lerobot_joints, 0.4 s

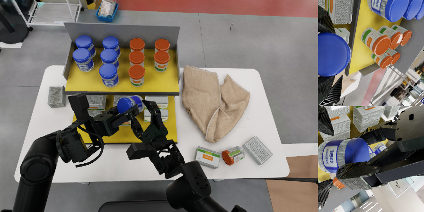R joints -3 -22 46 -127 45 37 9, 470 35 210, 87 46 -18, 41 -46 79, 84. L joints -3 22 -3 -131 86 54 36, 467 57 222, 71 -54 -44, -25 -79 57, 69. Camera 149 -2 866, 44 -6 -89, -2 -100 6
{"right_j1.pos": -2.8, "right_j2.pos": -21.6, "right_j3.pos": 46.4, "right_j4.pos": -126.7, "right_j5.pos": 44.8, "right_j6.pos": 36.9, "right_j7.pos": 8.5, "right_grip.pos": 88, "left_j1.pos": -3.3, "left_j2.pos": 22.4, "left_j3.pos": -3.4, "left_j4.pos": -130.8, "left_j5.pos": 86.1, "left_j6.pos": 54.1, "left_j7.pos": 36.2, "left_grip.pos": 73}

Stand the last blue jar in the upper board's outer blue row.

{"right_j1.pos": 4.2, "right_j2.pos": -25.6, "right_j3.pos": 39.7, "right_j4.pos": -137.1, "right_j5.pos": 40.9, "right_j6.pos": 41.0, "right_j7.pos": 10.8, "right_grip.pos": 89, "left_j1.pos": -6.5, "left_j2.pos": 26.0, "left_j3.pos": -2.4, "left_j4.pos": -128.0, "left_j5.pos": 87.7, "left_j6.pos": 57.0, "left_j7.pos": 33.4, "left_grip.pos": 30}
